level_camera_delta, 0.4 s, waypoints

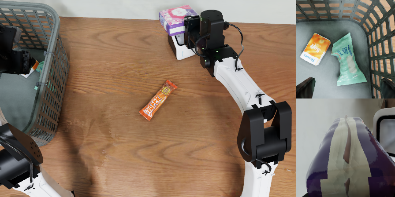R 142 704 551, -27 45 85, 9 89 -44, 40. L -387 687 388, 11 85 51, 99 -5 -14, 69. Camera 888, 1 93 36, 100 -1 0

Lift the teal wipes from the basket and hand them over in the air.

R511486508505503498460 L509576497481488484499
